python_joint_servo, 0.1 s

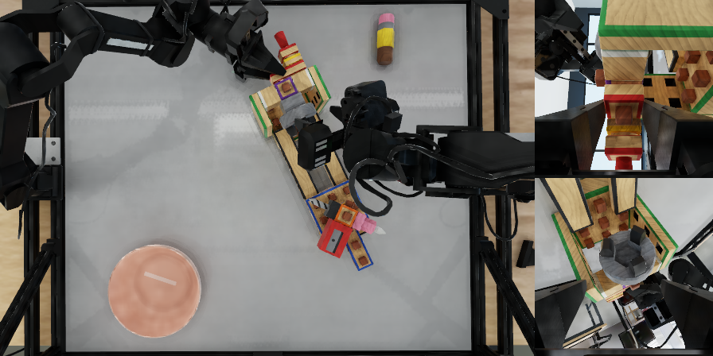R joints -4 82 49 -14 25 63, 99 -87 149, 47 57 -67, -35 82 46, 73. L joints 41 140 73 62 74 -87, 184 -25 112, -56 -83 -1, 0 1 -100, 31. Camera -5 -6 716, 1 1 -100, -1 -100 -1
right.servo_j([-0.061, 1.433, 0.858, -0.245, 0.444, 1.108])
right.gripper.move(0.073)
left.servo_j([0.708, 2.440, 1.276, 1.082, 1.284, -1.515])
left.gripper.move(0.031)

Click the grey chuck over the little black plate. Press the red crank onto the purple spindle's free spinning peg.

right.servo_j([-0.117, 1.363, 0.995, -0.520, 0.465, 1.110])
right.gripper.move(0.051)
left.gripper.move(0.000)
